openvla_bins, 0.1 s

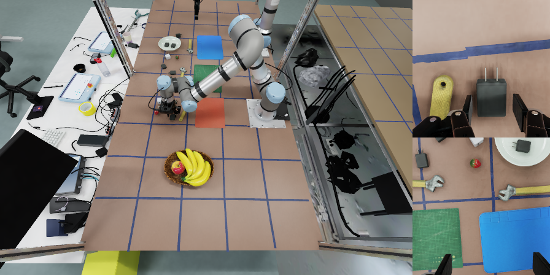R -66 -854 1238, -7 45 89, 5 -89 46, 89. L -234 -151 1205, -3 48 88, -100 -9 1, 49. Camera 1019, 3 -48 -88

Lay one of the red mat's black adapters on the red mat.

128 128 128 128 128 128 255 128 128 129 128 128 128 139
